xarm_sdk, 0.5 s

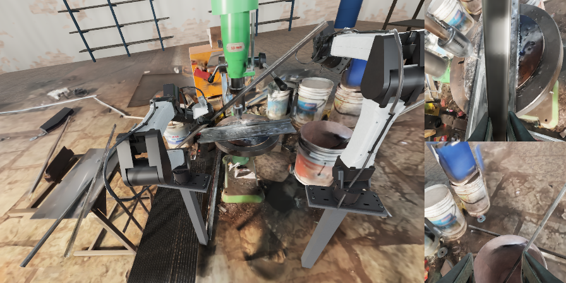R 441 -317 306, 66 -64 -40, -74 -64 -19, 38. L 202 209 175, 61 -58 -54, -78 -34 -53, 13. Camera -418 -6 569, 75 25 -62, 23 -97 -12
right.set_servo_cartesian([441.4, -316.5, 306.0, -154.4, -63.8, -72.4])
right.set_gripper_position(329)
left.set_servo_cartesian([201.8, 208.7, 175.1, -135.7, -41.2, -99.2])
left.set_gripper_position(116)

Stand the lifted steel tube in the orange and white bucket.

right.set_servo_cartesian([418.7, -269.2, 330.0, -153.1, -64.7, -63.6])
right.set_gripper_position(341)
left.set_servo_cartesian([178.7, 164.8, 219.7, -144.7, -53.1, -87.1])
left.set_gripper_position(0)
